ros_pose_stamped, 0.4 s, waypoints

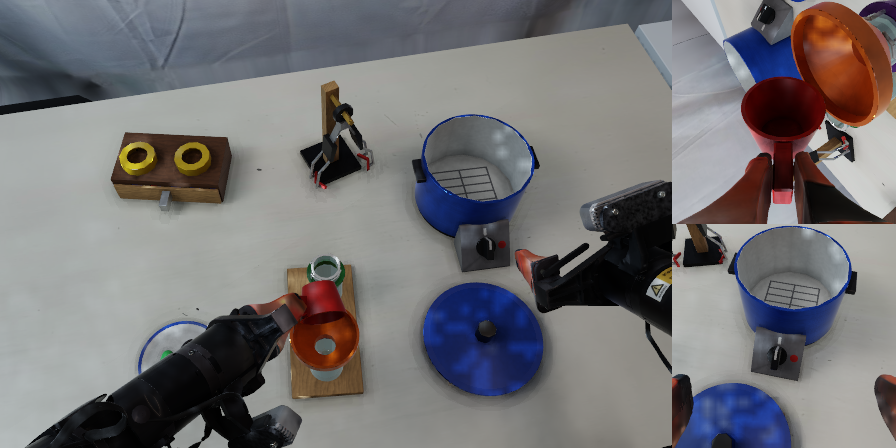R 236 -266 196, 76 11 -65, 13 -99 -1, 99. L 235 36 176, 55 -73 -41, 13 56 -82, 10. Camera -9 39 743, 50 -11 -86, -21 -98 0
right_pose: {position: {x: 0.2361, y: -0.2659, z: 0.1962}, orientation: {x: -0.905, y: -0.058, z: -0.420, w: 0.031}}
right_gripper: {position: 0.0988}
left_pose: {position: {x: 0.2347, y: 0.0363, z: 0.1761}, orientation: {x: -0.079, y: 0.837, z: -0.460, w: 0.284}}
left_gripper: {position: 0.0096}

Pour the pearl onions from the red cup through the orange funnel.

right_pose: {position: {x: 0.2360, y: -0.2659, z: 0.1955}, orientation: {x: -0.906, y: -0.058, z: -0.419, w: 0.032}}
right_gripper: {position: 0.0998}
left_pose: {position: {x: 0.2391, y: 0.0436, z: 0.1730}, orientation: {x: -0.196, y: 0.817, z: -0.496, w: 0.216}}
left_gripper: {position: 0.0000}
